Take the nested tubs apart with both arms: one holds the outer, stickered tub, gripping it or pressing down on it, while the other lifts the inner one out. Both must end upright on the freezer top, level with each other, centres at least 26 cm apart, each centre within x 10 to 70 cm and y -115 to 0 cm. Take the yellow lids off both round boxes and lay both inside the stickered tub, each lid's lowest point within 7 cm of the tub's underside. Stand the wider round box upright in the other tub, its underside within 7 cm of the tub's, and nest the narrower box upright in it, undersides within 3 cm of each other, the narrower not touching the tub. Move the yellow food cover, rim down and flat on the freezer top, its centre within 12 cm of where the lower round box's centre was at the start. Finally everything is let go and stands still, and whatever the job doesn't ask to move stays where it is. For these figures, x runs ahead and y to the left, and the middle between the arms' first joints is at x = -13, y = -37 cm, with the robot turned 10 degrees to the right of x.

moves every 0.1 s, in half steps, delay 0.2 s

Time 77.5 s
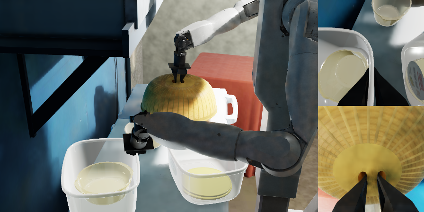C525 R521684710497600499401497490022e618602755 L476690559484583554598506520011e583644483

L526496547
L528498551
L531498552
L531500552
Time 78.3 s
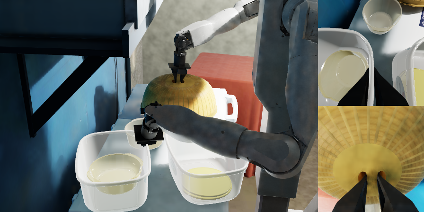C525 R521684710497600499401497490022e618602755 L486689576484583554598506520011e585648487

L501500502500500500516
hold
L503504501
L503504501
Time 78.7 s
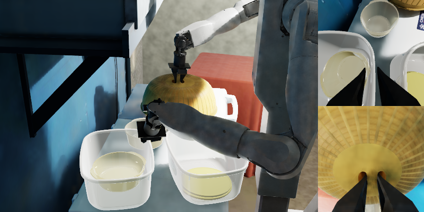C525 R521684710497600499401497490022e618602755 L486688578483582554598507520029e586650488

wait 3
L500484500
L500466500
L508440516498506501500
L510418531497512503500
L512430545494518507500
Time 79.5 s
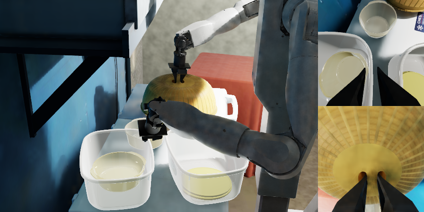C525 R521684710497600499401497490022e618602755 L488684580486583554598505519029e584649488

L516456554493520508500
L521482561492522506500
L520494563492520506500
L517502565493520508500e470512540
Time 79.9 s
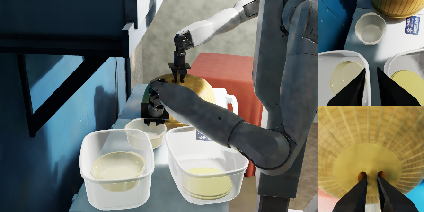C525 R521684710497600499401497490022e618602755 L493675590490585551599509504029e577646490

L515506566493520508500e472516544
L518516569492520506500
L519522566491520504500
L511520561492518506500
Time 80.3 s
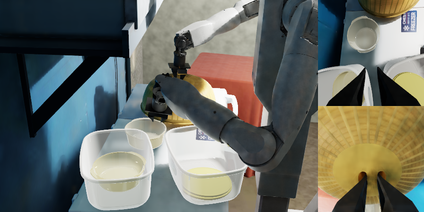C525 R521684710497600499401497490022e618602755 L498679603494588546599513489029e571648496

L509522558491518509500
L511526557490520507500
L515532557489520505500e480516553
L503516536494510505500e494516540
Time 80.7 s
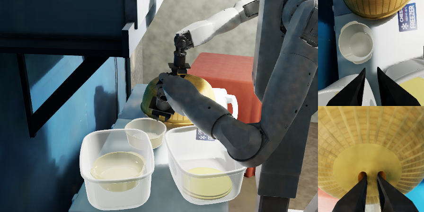C525 R521684710497600499401497490022e618602755 L502686614496592540596515475029e566650504

L505514535497508503500
L512522532495512503500
L511528528490512502500
L504510522496508502500
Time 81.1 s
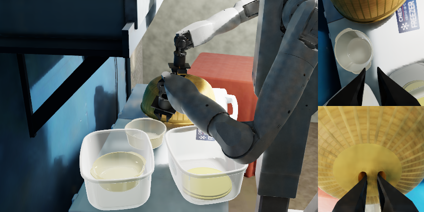C525 R521684710497600499401497490022e618602755 L503691621496594535593517466029e563652511

L495504518499504503500
L494512511498504501500
L495514509496504502500e505510520
L500514509e508512518
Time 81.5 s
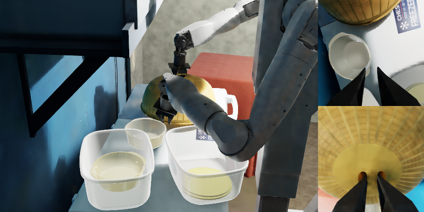C525 R521684710497600499401497490022e618602755 L504694625497594533591516462029e562653515

L507512515500502500500
L505512511500504500500
L501514506
L500512504498502501500
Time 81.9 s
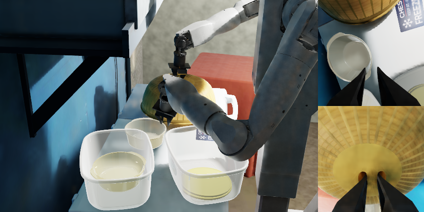C525 R521684710497600499401497490022e618602755 L505696627497595532590516460029e562654517

L499504503
hold
hold
hold
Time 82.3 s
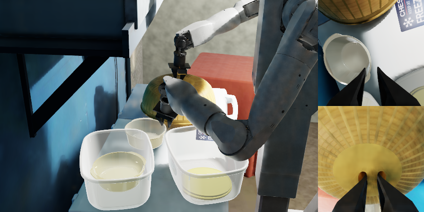C525 R521684710497600499401497490022e618602755 L505698628497595531590516459029e562654518

L493524508
L486548513
L490560511
L499558507
L503538503499500498471
